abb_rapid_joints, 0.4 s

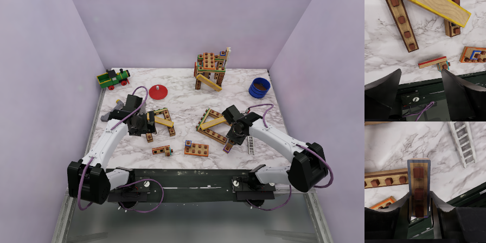R joints 31 74 50 -57 20 66, 202 -216 89, 28 -22 -93, -60 -80 1, 31. L joints -14 68 53 -51 8 -19, 227 218 130, 36 -22 -91, 3 -97 25, 77. Camera -161 69 939, 48 -3 -87, -1 -100 2
T_ROB_R: MoveAbsJ [30.9,73.7,49.7,-56.9,19.8,66.1], vmax, fine, tool0;
T_ROB_R: g_MoveTo 31.2;
T_ROB_L: MoveAbsJ [-13.8,67.8,53.1,-51.2,7.5,-18.8], vmax, fine, tool0;
T_ROB_L: g_MoveTo 76.9;

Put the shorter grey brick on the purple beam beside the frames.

T_ROB_R: MoveAbsJ [41.2,69.9,33.6,-50.1,29.4,84.6], vmax, fine, tool0;
T_ROB_R: g_MoveTo 0.0;
